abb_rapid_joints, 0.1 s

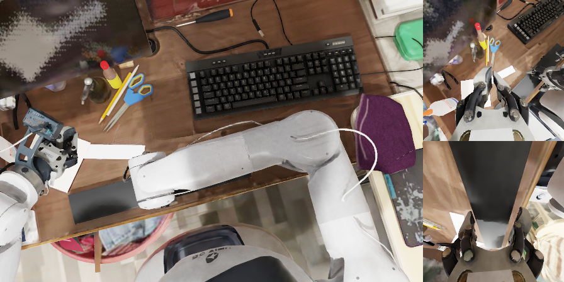R joints -5 -88 -11 -92 171 -2 -82, 314 87 23, 7 0 -100, -100 -2 -7, 72. L joints 85 -38 -93 -122 21 -15 -61, 445 232 197, 61 -54 -58, -66 -75 -1, 0. Camera 169 -6 1081, 21 -5 -98, -25 -97 0
T_ROB_R: MoveAbsJ [-5.3,-88.2,-11.2,-92.2,170.9,-2.2,-81.8], vmax, fine, tool0;
T_ROB_R: g_MoveTo 72.2;
T_ROB_L: MoveAbsJ [85.3,-37.9,-93.4,-122.1,20.9,-15.3,-61.5], vmax, fine, tool0;
T_ROB_L: g_MoveTo 0.0;

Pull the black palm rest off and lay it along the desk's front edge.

T_ROB_R: MoveAbsJ [-5.7,-89.9,-11.3,-90.6,170.9,-2.6,-81.8], vmax, fine, tool0;
T_ROB_R: g_MoveTo 55.2;
